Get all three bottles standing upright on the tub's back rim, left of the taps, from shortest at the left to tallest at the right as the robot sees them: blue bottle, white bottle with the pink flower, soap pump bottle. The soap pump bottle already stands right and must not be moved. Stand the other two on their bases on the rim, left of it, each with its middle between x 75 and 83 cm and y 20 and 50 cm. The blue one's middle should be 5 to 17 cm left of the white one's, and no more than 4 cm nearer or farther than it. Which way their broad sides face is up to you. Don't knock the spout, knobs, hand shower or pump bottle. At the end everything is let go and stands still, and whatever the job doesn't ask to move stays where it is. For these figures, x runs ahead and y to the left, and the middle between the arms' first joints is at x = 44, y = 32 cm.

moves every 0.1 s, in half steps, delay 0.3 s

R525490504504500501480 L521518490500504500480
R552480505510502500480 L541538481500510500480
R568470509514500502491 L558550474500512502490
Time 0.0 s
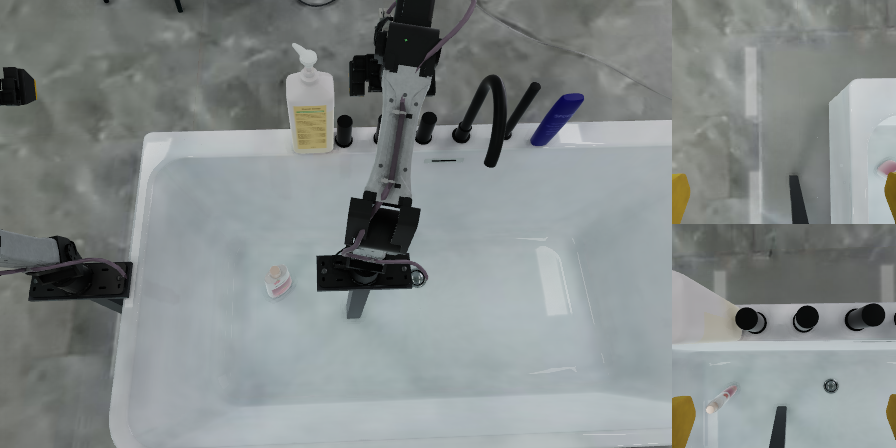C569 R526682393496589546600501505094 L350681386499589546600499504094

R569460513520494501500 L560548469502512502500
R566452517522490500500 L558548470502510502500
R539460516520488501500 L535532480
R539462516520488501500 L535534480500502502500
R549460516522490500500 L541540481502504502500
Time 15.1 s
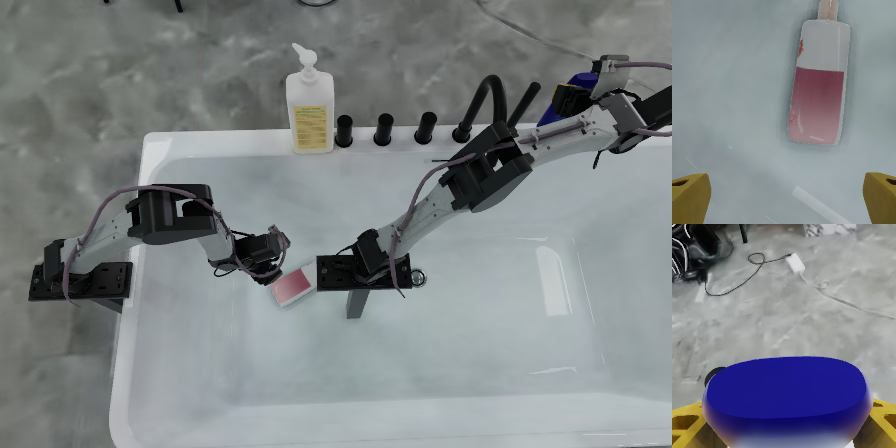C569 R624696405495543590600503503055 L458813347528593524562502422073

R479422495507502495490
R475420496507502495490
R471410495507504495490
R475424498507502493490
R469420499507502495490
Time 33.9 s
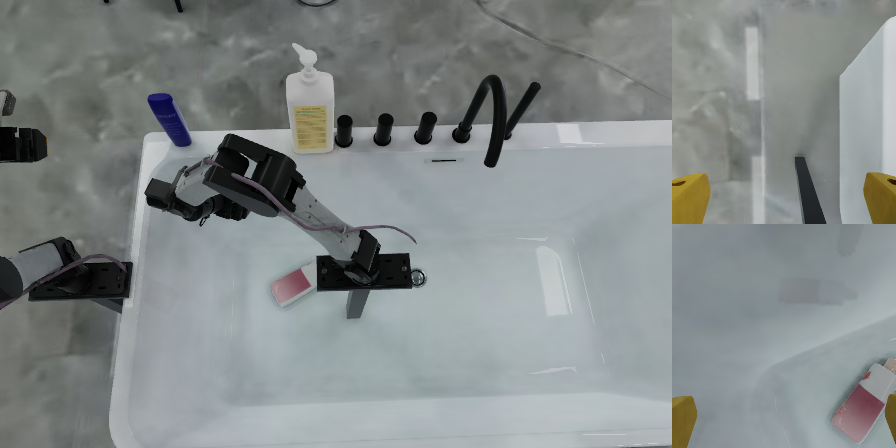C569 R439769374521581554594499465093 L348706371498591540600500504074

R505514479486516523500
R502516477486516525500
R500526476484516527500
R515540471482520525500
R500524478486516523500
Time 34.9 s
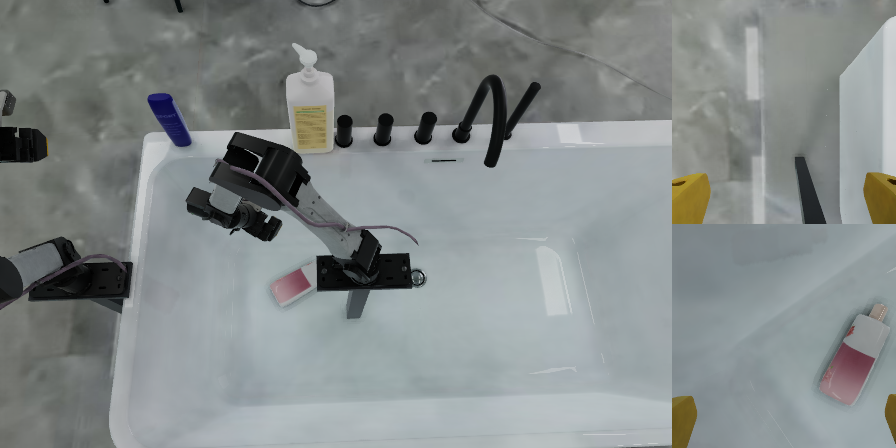C569 R454786367517591537584506447093 L348706371498591540600500504074

R507554472481518519500
R519566468479520520500
R513550471482514513500
R511548470482514515500
R505554473483516519500
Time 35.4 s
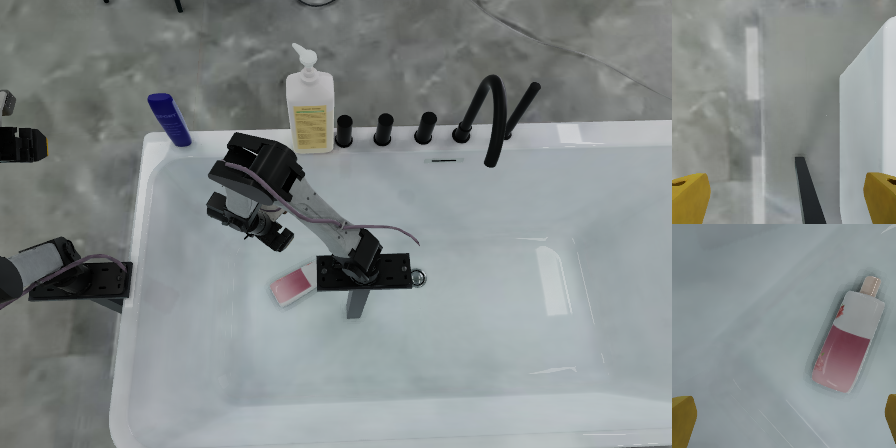C569 R462799363515595527577505437093 L348706371498591540600500504074

R519566468479518518500
R513548471482514513500
R509546472482514515500
R504552477483516521500
R518564473481518519500
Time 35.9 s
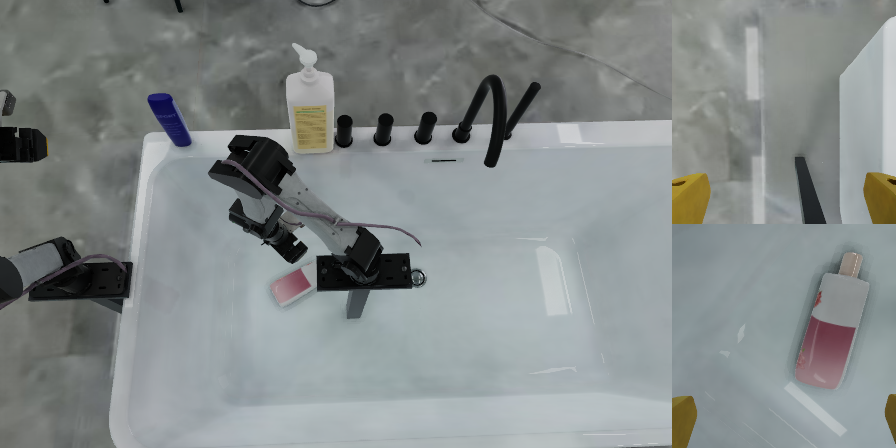C569 R470809359514597518571503430093 L348706371498591540600500504074

R515546471482514513500
R511546472482512515500
R503554479485514521500
R514566475483516519500
R506548477484510515500
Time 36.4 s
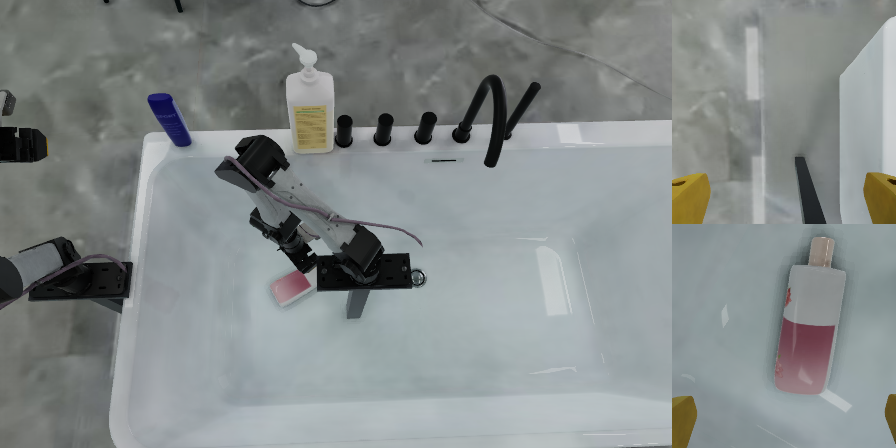C569 R478820355510599509563501422093 L348706371498591540600500504074

R489546486489506516500
R473548498493504519500
R477552498493506519500
R479546497495504517500
R472528503497500517500
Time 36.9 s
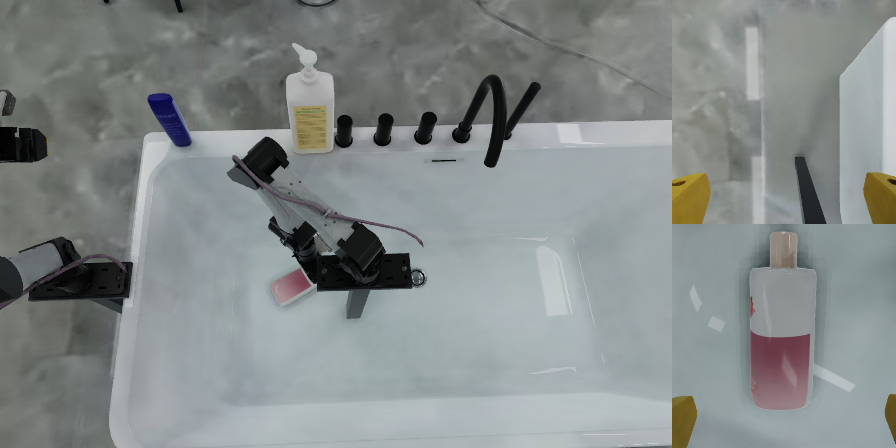C569 R486832351506600501555497417093 L348706371498591540600500504074

R465524508498498514500
R462524513498498514500
R462526513498498514500
R465522510498498514500
R465520508500498514500
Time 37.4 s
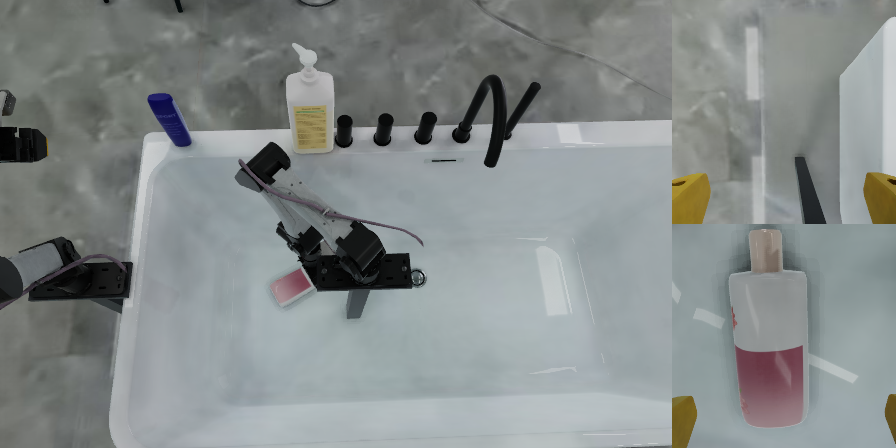C569 R488840349504600498552496415093 L348706371498591540600500504074

R465520508500498514500
R463522510500498514500
R462518513500498514500
R462510513500498514500
R462506513500498514500
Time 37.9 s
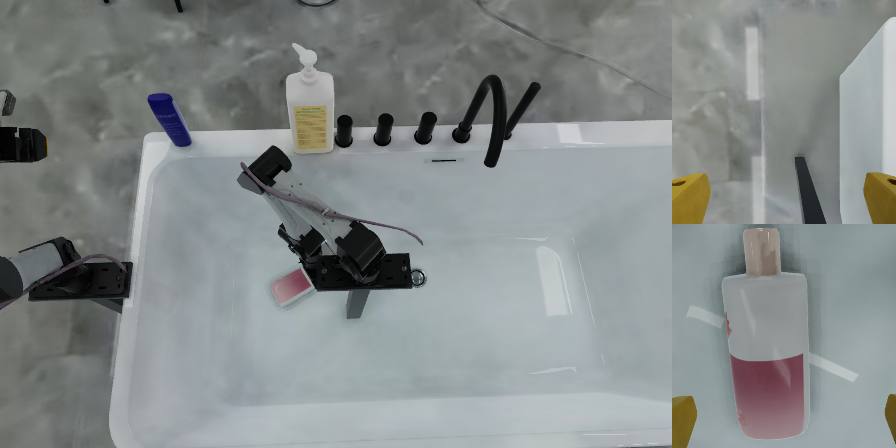C569 R489844348504600498552496415093 L348706371498591540600500504074

R462504513500498514500
R462504513500498514500
R462504513500498514500
R469502509500498512500
R480500503499498508500
R488500502
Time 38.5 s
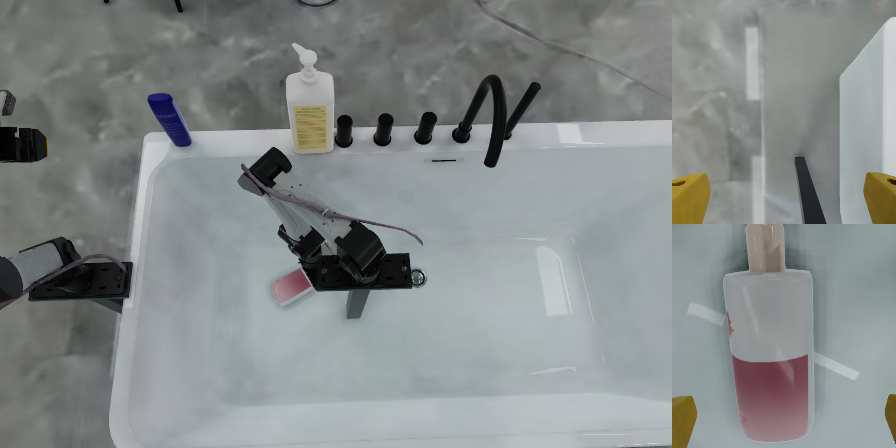C569 R486845349501600498552498415093 L348706371498591540600500504074

R492500501
R494500503
hold
hold
hold
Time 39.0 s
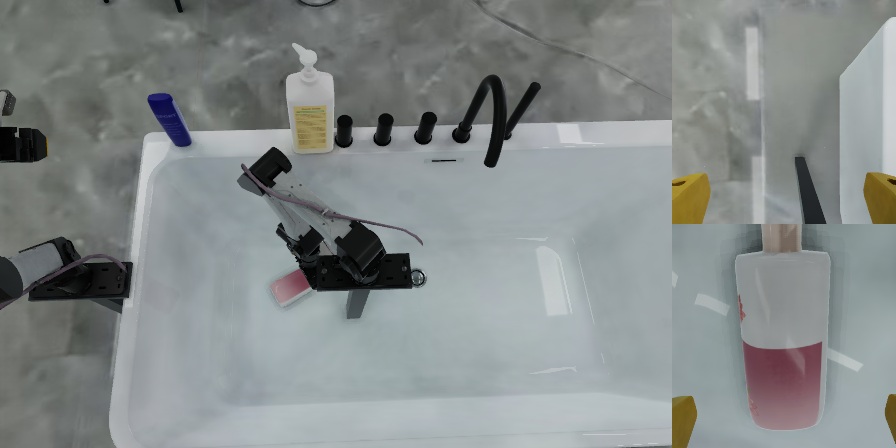C569 R484845350497600497552499415093 L348706371498591540600500504074

R496522501
R494546501
R497570496499500496500
R504578487
R506562487
R508552488
R509548490
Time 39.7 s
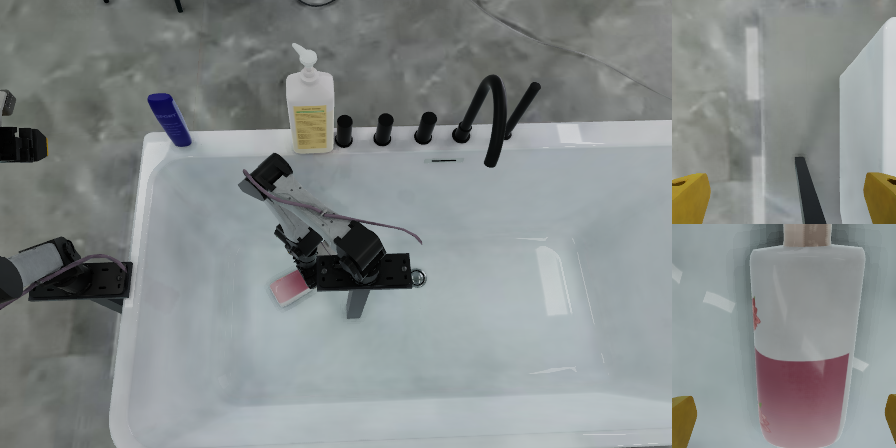C569 R481855352496600499554501416093 L348706371498591540600500504074

R509546490
R512538488
R514526487
R512522488
R512522490
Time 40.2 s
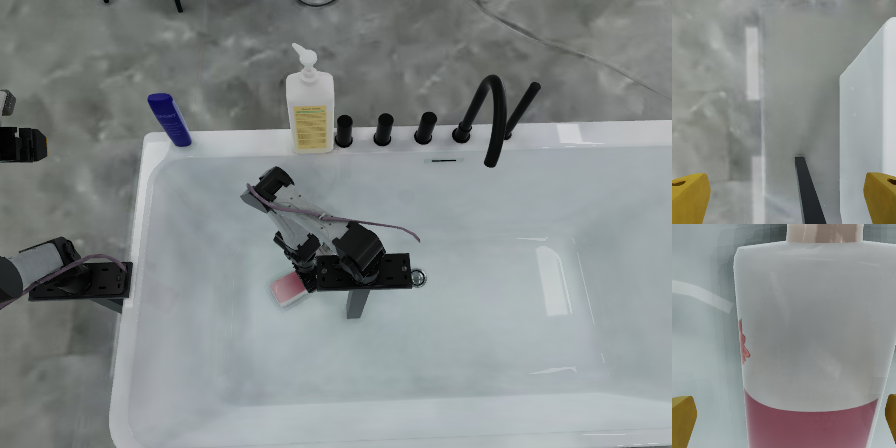C569 R480865351495600499554501416093 L348706371498591540600500504074

R510522490
R509520492499502496500
R509520492
R509520494
R509514494
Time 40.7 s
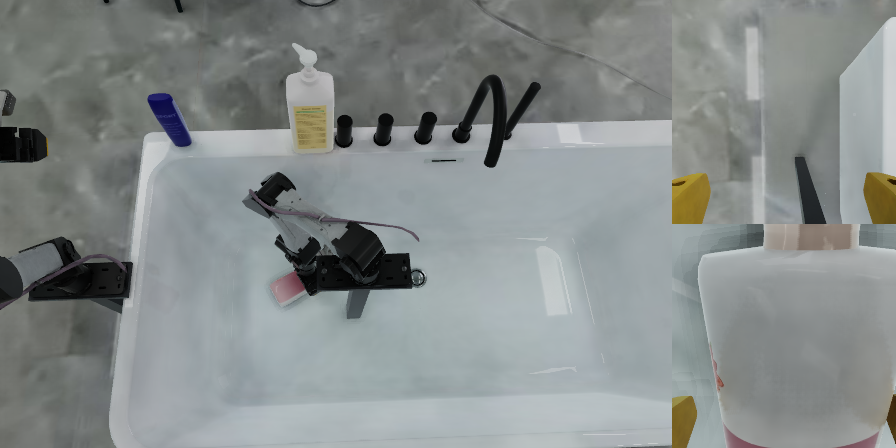C569 R481869350496600498554500416093 L348706371498591540600500504074

R511506492
R511504492
R511504492
R511504492
R511504492
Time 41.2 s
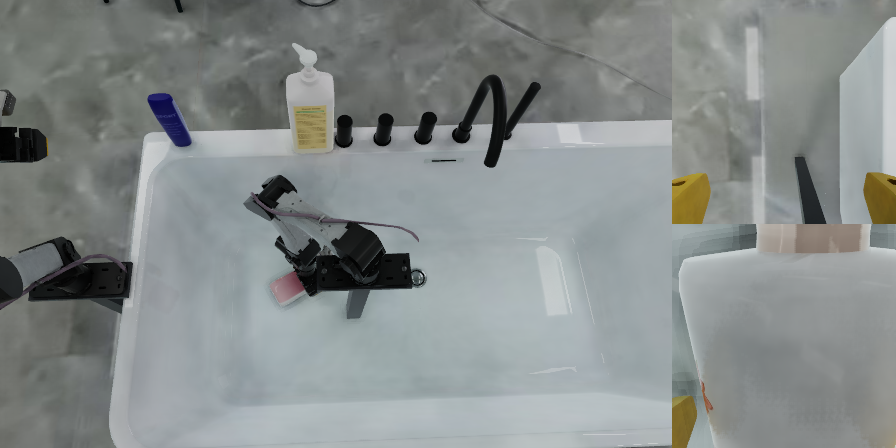C569 R481871350496600498554500416093 L348706371498591540600500504074

R509502494
R508502497
R508500497
R506500499
hold
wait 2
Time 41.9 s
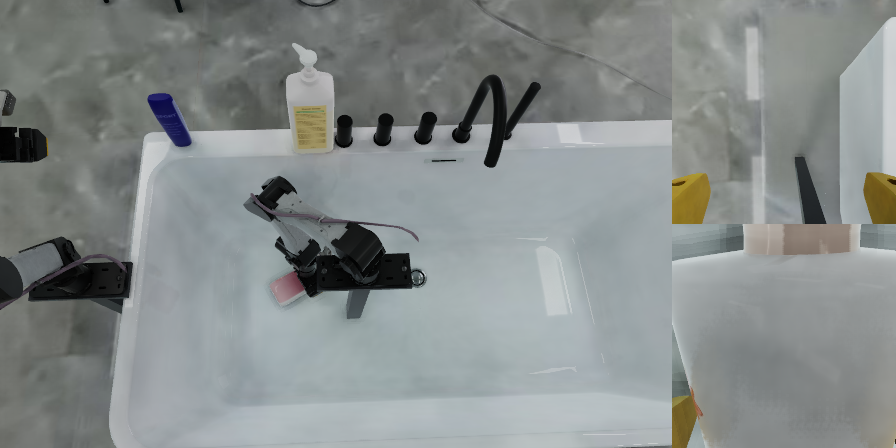C569 R481871350497600498553500415093 L348706371498591540600500504074

hold
R502500500500500500460
R502500500500500500460
R500500500500500500460
R500500500500500500460
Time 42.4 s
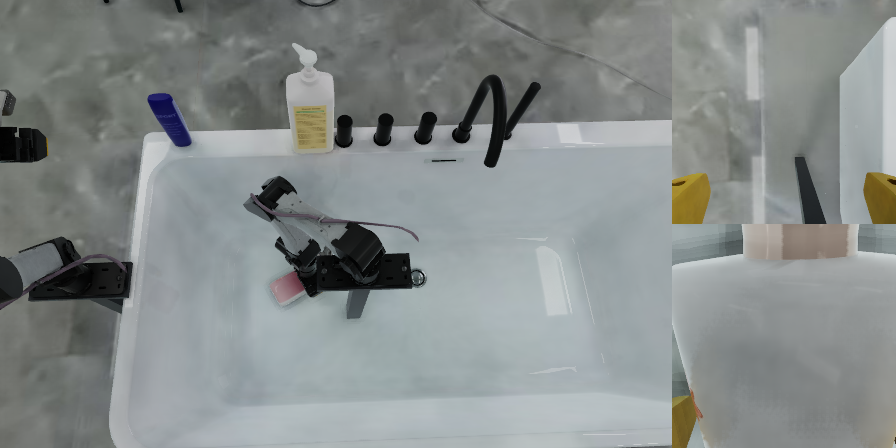C569 R481871350498600498553499415086 L348706371498591540600500504074

R500500500500500500460
R498478500
R496456503502498500490
R491426506504496497490
R469404522508494501490
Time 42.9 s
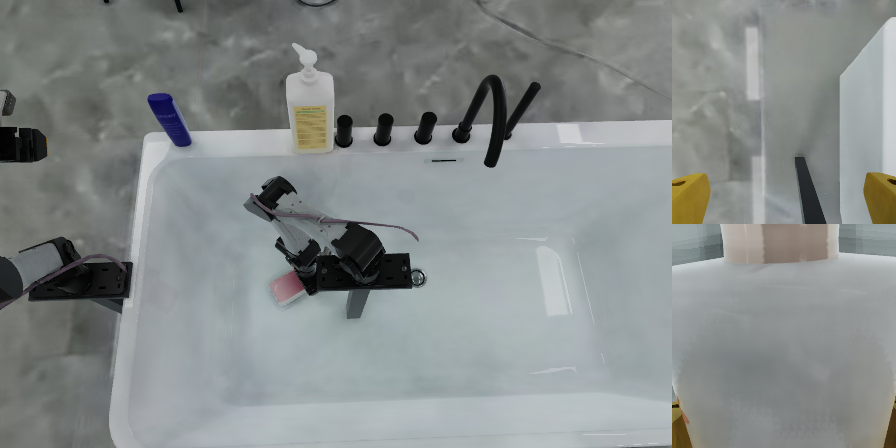C569 R482871350498600498553499415078 L348706371498591540600500504074

R444384542514492502490
R435372550516490501490
R437362547520488499490
R446358542519486495490
R452356539521486490490
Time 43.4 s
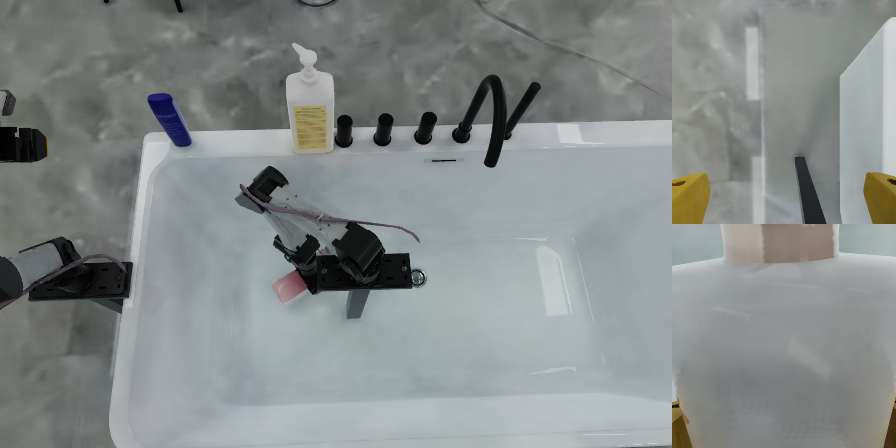C569 R482853349504600500557497418078 L348706371498591540600500504074

R452356541525486492490
R447356546527484493490
R447354546529484493490
R447354548529484493490
R447352548532484495490
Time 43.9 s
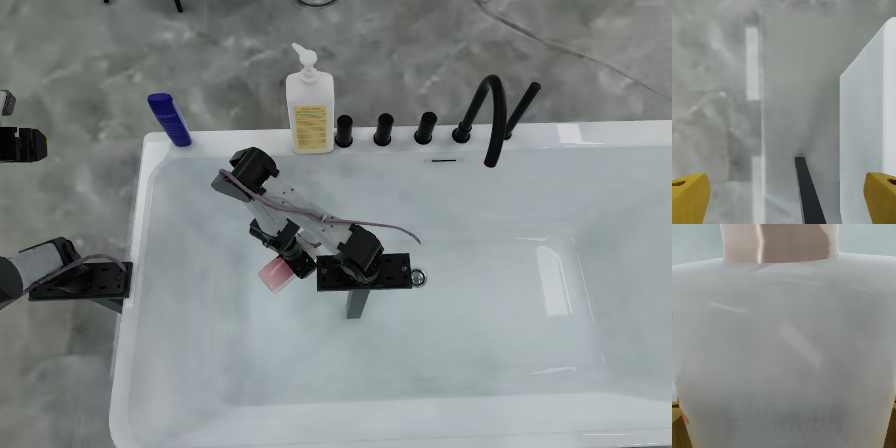C569 R475825354513599510566499425078 L348706371498591540600500504074

R447352548534482494490
R449350547534480494490
R450350549534480494490
R442348555536478496490
R431344559538476499490
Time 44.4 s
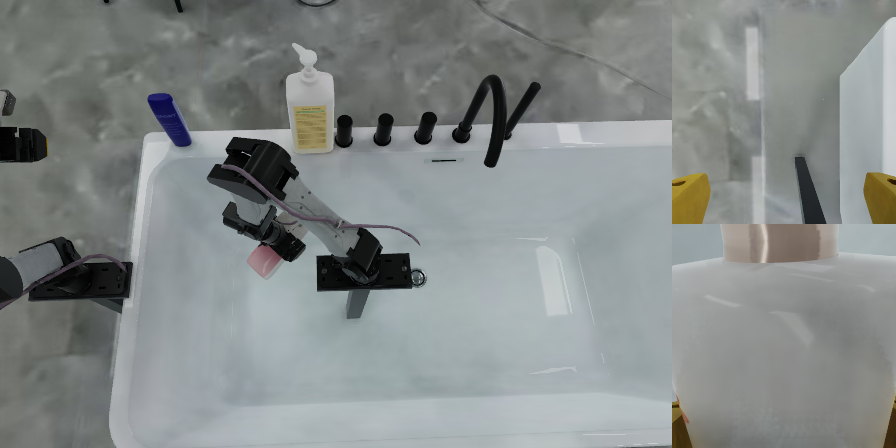C569 R470797359522594526574501433078 L348706371498591540600500504074

R429340561538474499490
R432338562538474499490
R436338564540472499490
R436336566542470497490
R438332567546468494490
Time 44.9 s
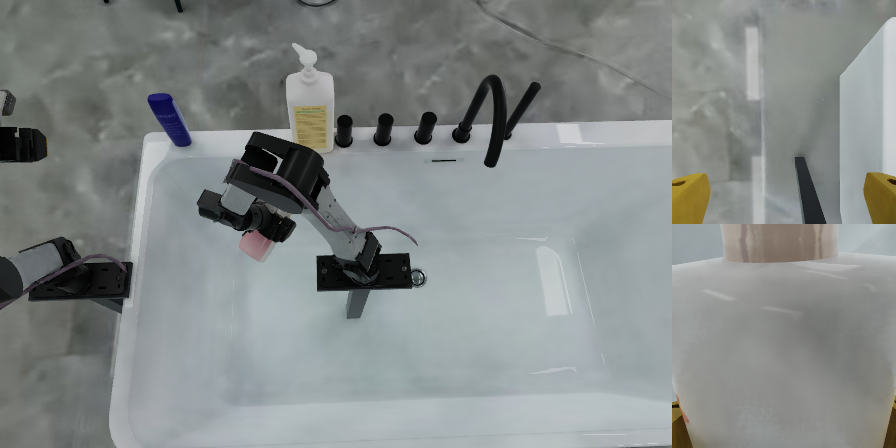C569 R464773365527587541582502443078 L348706371498591540600500504074

R451374555536476498490
R455376558538476498490
R460368562541474491490
R456356573549470490490
R455350583555470491490
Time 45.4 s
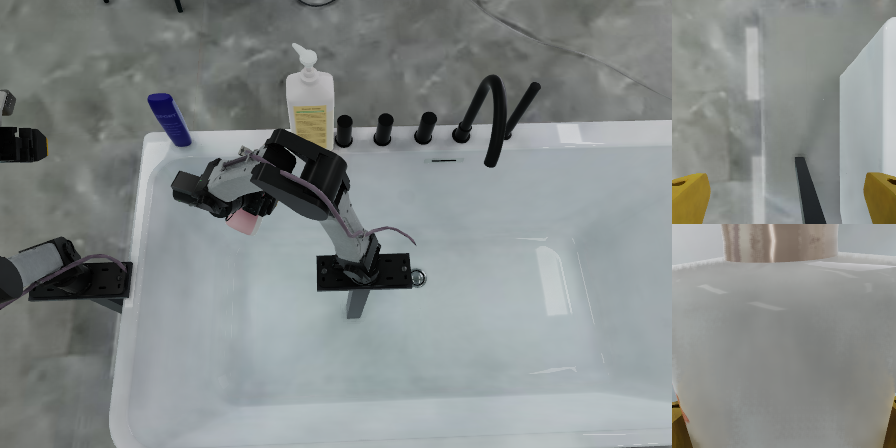C569 R456749374523575562591506459078 L348706371498591540600500504074

R464362585556472486490
R474372584558474482490
R488386583559476478490
R507402576555480468490
R520428570552484459490
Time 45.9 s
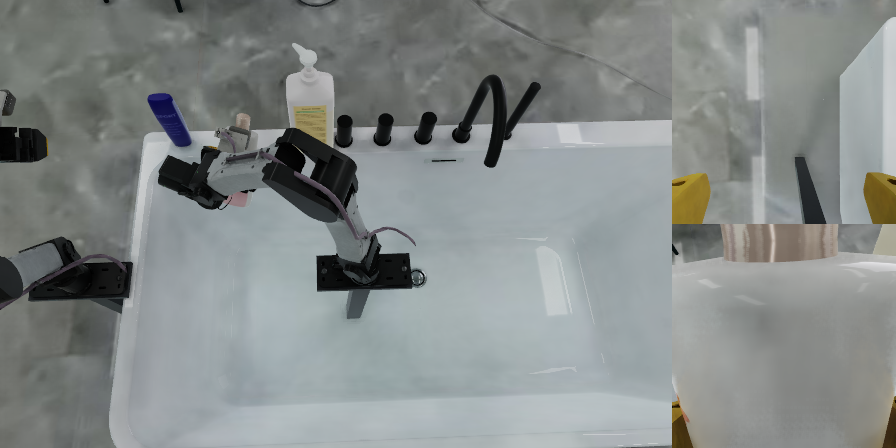C569 R447734385512557581597511478078 L348706371498591540600500504074

R521444565549486457490
R522472557543488454490
R519508550534490448490
R513526530516492449490
R505530519507492458490
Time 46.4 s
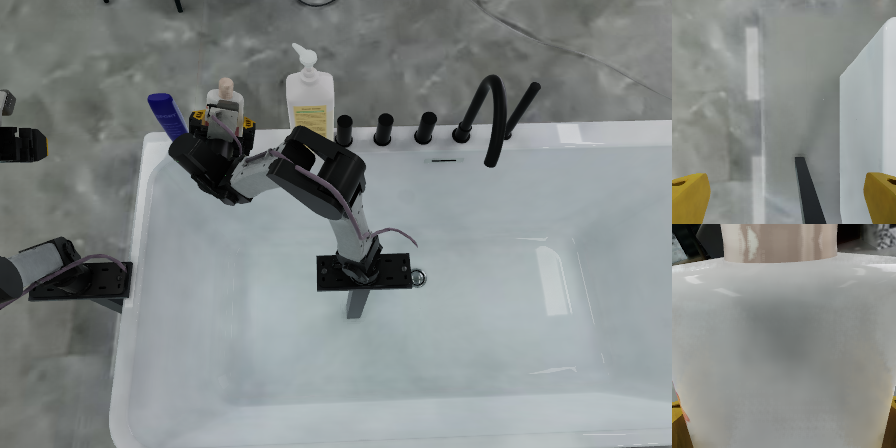C569 R442718403498516599598522498078 L348706371498591540600500504074

R496514515508490478490
R493514517510492488490
R494518515508492488490
R496512513505494491490
R496504511503494493490
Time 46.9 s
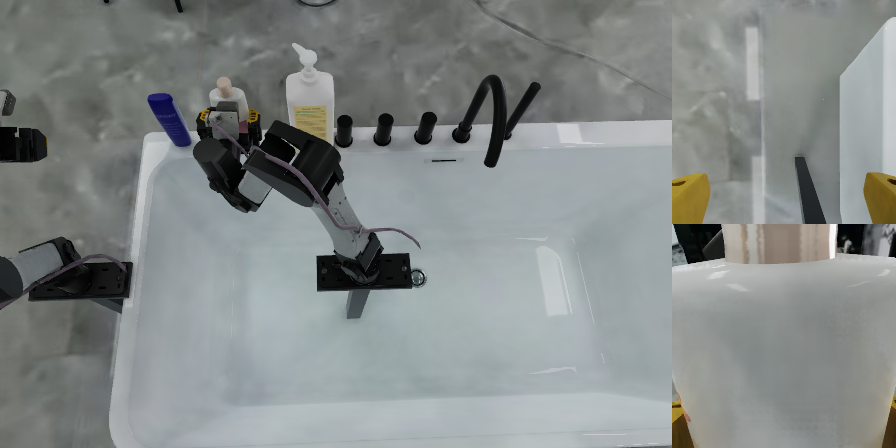C569 R444726407498507600600502502078 L348706371498591540600500504074

R497504509503494495490
R497510509504496497490
R497516509
R499518506499496494490
R499516506499496494490
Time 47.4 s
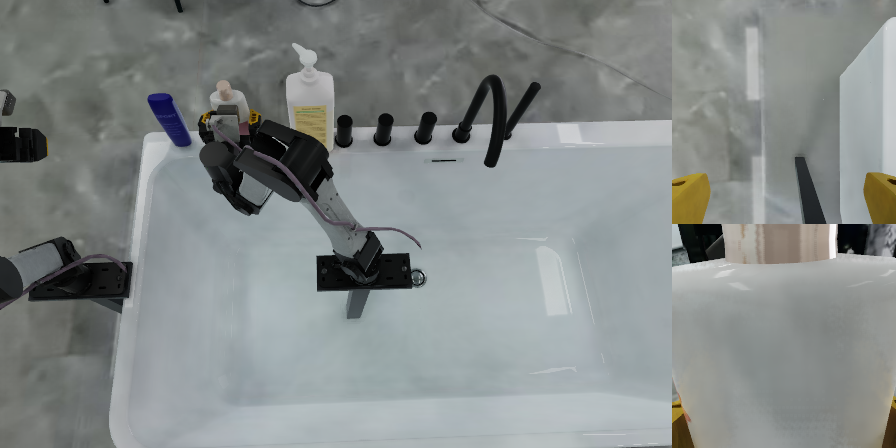C569 R444728408497504600600501503078 L348706371498591540600500504074

R499516506497496494490
R499516506497496494490
R499516506497496494490
R499516506497496494490
R499516506497496494490
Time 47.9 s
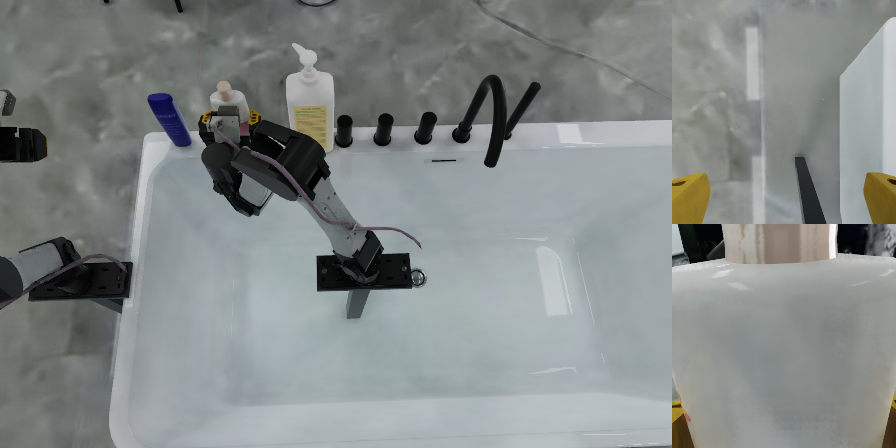C569 R444728408497503600600501503078 L348706371498591540600500504074

R499516506497496494490
R499516506497496494490
R498508502497496494516
R497498496497498494516
R498496490497498496514
R499484482
R499478470
R499474462503498506500
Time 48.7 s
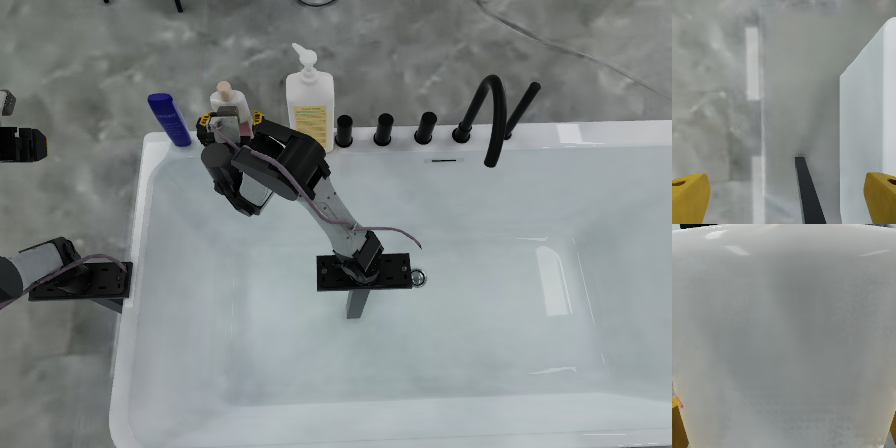C569 R444730408497506600600497504093 L348706371498591540600500504074

R499462445505500507500
R500452441506502511500
R503446445506504513500
R505448457506504513500
R508454464506504513500
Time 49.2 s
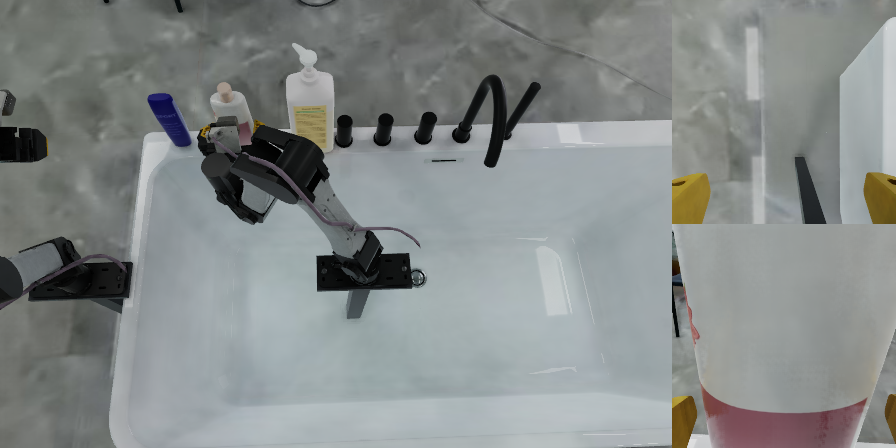C569 R444733402495508600600492506093 L348706371498591540600500504074

R507456468506504511500
R505456473504504511500
R504454475504504513500
R506456475504504513500
R506460475504504513500
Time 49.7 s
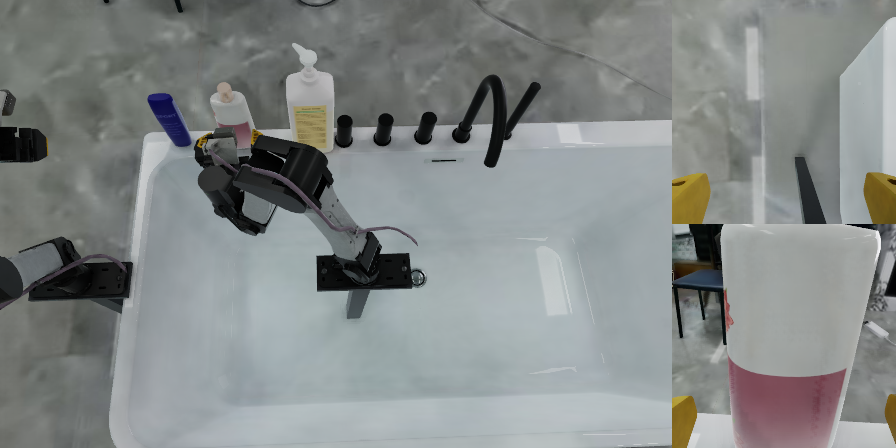C569 R444730394494507600599492506093 L348706371498591541600500504074

R506462475504504513500
R505462481504502513500
R504464487504502513500
R503466491504502511500
R503468491504502511500
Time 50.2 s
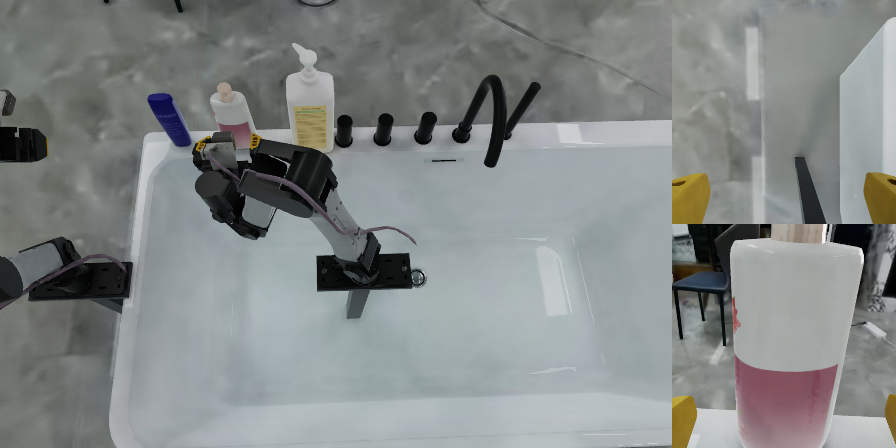C569 R444728391495506600600493505093 L348706371498591541600500504074

R503466491504502511500
R501468492504502511500
R501472494504502510500
R501484496501502506500
R500492498
R500496498
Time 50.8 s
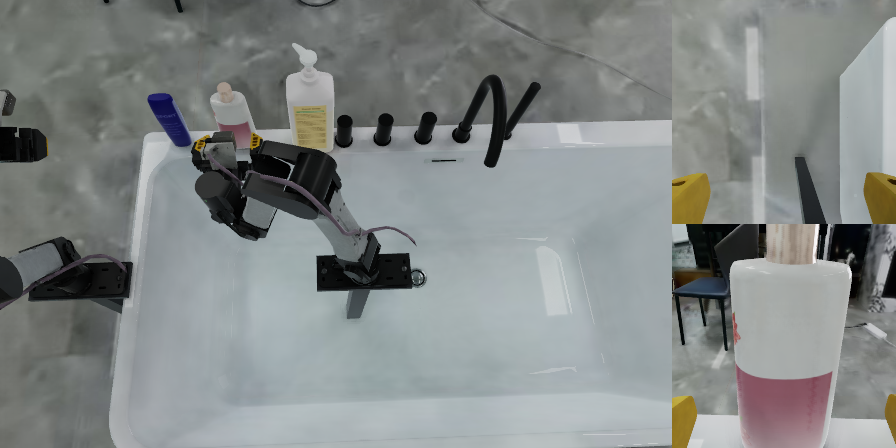C569 R445724390496505600600496504093 L348706371498591541600500504074

hold
hold
hold
hold
hold
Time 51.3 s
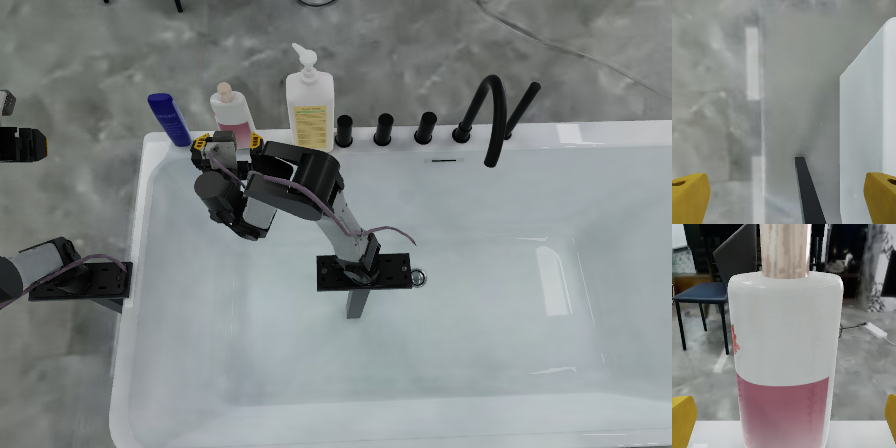C569 R445723390496504600600498504093 L348706371498591541600500504074

hold
hold
hold
hold
hold
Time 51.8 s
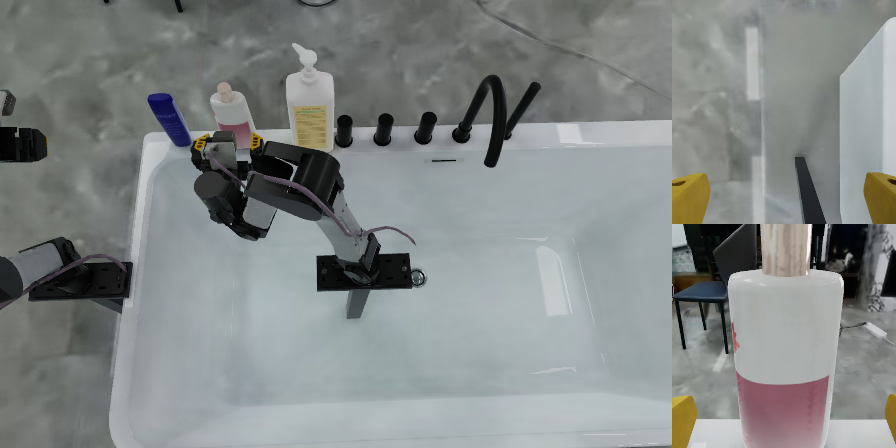C569 R445724390496504600600497504093 L348706371498591541600500504074

hold
hold
hold
hold
hold
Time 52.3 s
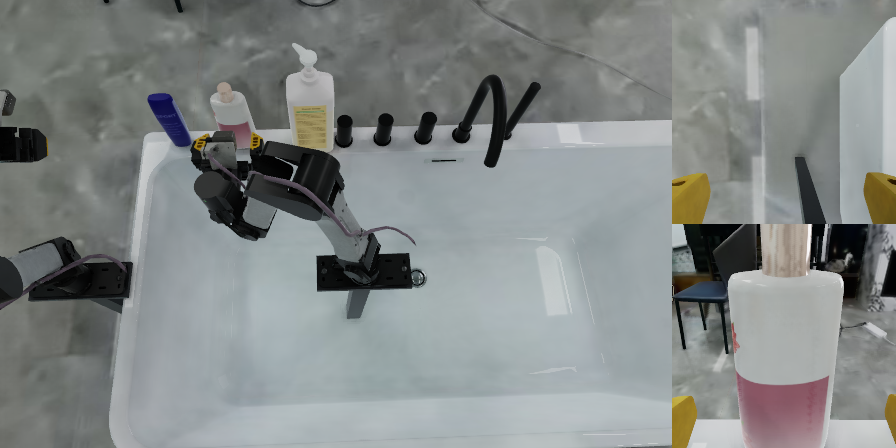C569 R445723390496504600600497504093 L348706371498591541600500504074

hold
hold
hold
hold
hold
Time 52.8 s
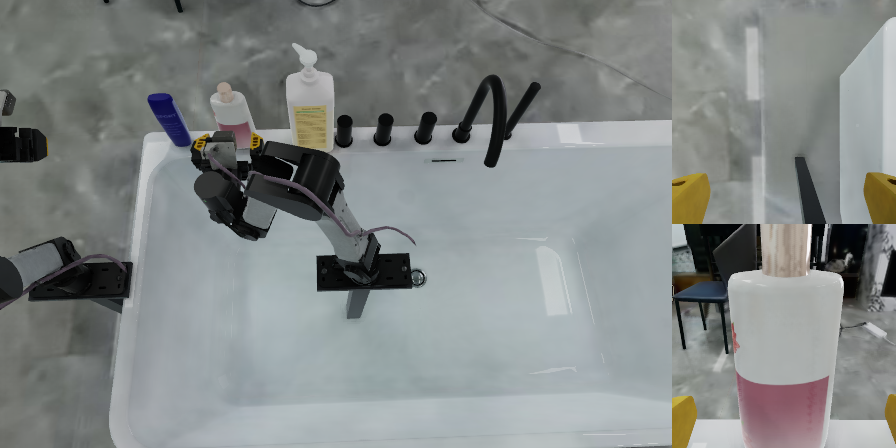C569 R445723390496504600600497504093 L348706371498591541600500504074

done
